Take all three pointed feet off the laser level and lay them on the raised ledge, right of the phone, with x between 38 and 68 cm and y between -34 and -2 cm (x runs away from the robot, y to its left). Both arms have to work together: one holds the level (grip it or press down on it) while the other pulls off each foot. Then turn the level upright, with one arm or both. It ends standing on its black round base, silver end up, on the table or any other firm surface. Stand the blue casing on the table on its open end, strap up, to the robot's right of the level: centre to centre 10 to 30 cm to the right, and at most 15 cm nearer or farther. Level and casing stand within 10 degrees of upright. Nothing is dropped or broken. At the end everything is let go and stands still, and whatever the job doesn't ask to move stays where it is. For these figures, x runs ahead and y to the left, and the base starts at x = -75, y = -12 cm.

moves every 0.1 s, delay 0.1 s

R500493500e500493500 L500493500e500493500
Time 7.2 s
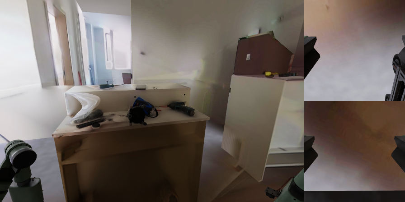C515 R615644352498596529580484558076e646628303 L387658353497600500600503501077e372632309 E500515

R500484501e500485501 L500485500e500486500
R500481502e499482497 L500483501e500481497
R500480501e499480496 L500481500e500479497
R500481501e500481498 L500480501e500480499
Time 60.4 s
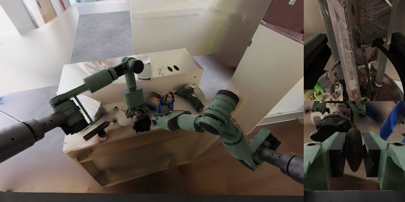C548 R507636350464572559586501551017e590632300 L482676370512596474588502548058e423596333 E500548

R522479548502501501490
R524488558503501502490
R528494563503502502490
R528496565503501502490
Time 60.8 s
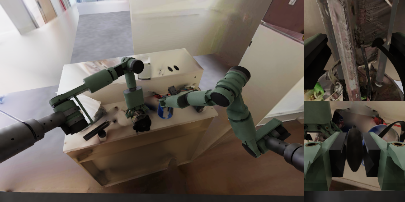C548 R517627374464569562587501550017e598626310 L482676370512596474588502548058e423596333 E500548

R529497566503501502490
R529496565503502502490
R529496565503502502490
R528496565503501502490
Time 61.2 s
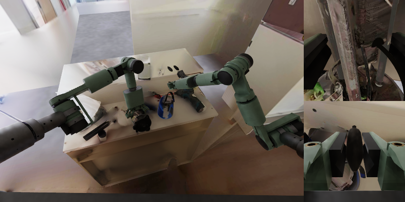C548 R528627398463566565587501549017e609622314 L482676370512596474588502548058e423596333 E500548

R528498564502501501490
R527499563502501501490e506487513
R525501561e502487512
R524504558501501502490
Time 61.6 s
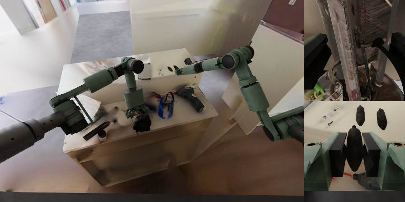C548 R539627425463563568588500548017e614616319 L482676370512596474588502548058e423596333 E500548

R522506553
R521509549
R515512537
R511513527
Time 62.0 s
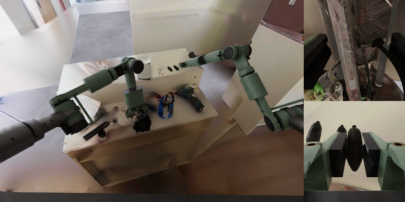C548 R549631446462562568588501548017e614610325 L482676370512596474588502548058e423596333 E500548

R506513514
R502513505
R500510501e493505496
R500507500e492504497
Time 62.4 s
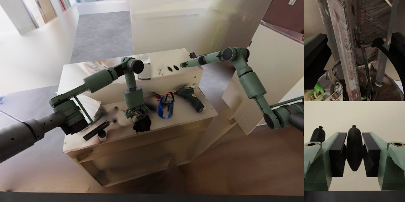C548 R551636452462562569588501548017e614609326 L482676370512596474588502548058e423596333 E500548

R499504500500500500522
R500501500500500500522
R500500500500500500520
R499500500500500500506
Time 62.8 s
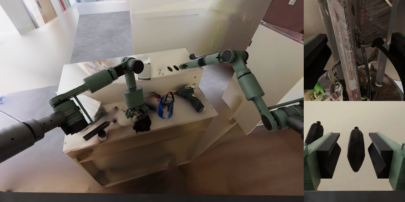C548 R551637452462562569588501548036e612610325 L482676370512596474588502548058e423596333 E500548

hold
hold
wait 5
R501497498 L500496500503501501490
R501495497 L500493501506501502490
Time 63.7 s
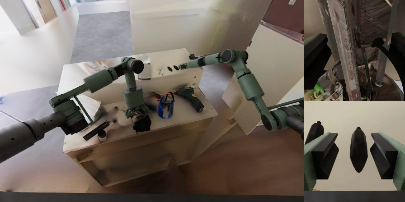C548 R551638451462562569588501548036e612610325 L482675370511596475588502548058e422597332 E500548

R501491494 L499488501511502503490
R501488491 L498483501516503505490
R505485488 L496479504521504506490
R507483486 L495478505523504507490e484508498
